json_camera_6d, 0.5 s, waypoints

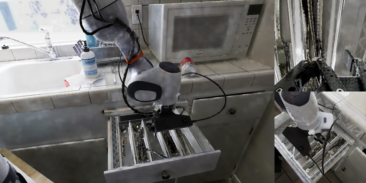R 102 189 686, 1 78 62, -98 12 -13, 40. Camera 311, -4 -86 -50
{"arm": {"position": [0.102, 0.189, 0.686], "rotation": [0.173, 0.610, -0.774, -0.985, 0.116, -0.128], "gripper": 0.040}}

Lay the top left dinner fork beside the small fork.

{"arm": {"position": [0.113, 0.187, 0.687], "rotation": [0.172, 0.607, -0.776, -0.985, 0.114, -0.129], "gripper": 0.040}}
